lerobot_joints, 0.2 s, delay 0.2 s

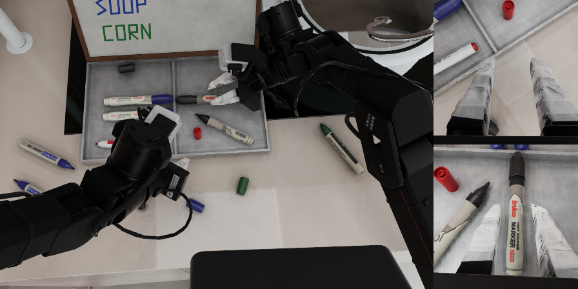R joints 27 150 -132 36 46 -53, 445 31 40, -4 83 -56, 100 4 -1, 32. L joints -41 97 -43 -10 8 -6, 301 105 88, 55 -34 -76, -51 -86 1, 35. Camera 99 39 684, 35 -1 -94, -3 -100 0
{"right_j1.pos": 26.9, "right_j2.pos": 150.1, "right_j3.pos": -131.7, "right_j4.pos": 35.8, "right_j5.pos": 45.7, "right_j6.pos": -53.1, "right_grip.pos": 32, "left_j1.pos": -41.3, "left_j2.pos": 96.8, "left_j3.pos": -43.1, "left_j4.pos": -9.8, "left_j5.pos": 8.5, "left_j6.pos": -5.9, "left_grip.pos": 35}

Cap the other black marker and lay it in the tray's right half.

{"right_j1.pos": 29.4, "right_j2.pos": 136.4, "right_j3.pos": -107.3, "right_j4.pos": 17.5, "right_j5.pos": 37.7, "right_j6.pos": -41.4, "right_grip.pos": 33, "left_j1.pos": -47.4, "left_j2.pos": 95.0, "left_j3.pos": -38.2, "left_j4.pos": -9.5, "left_j5.pos": 22.3, "left_j6.pos": -22.6, "left_grip.pos": 36}
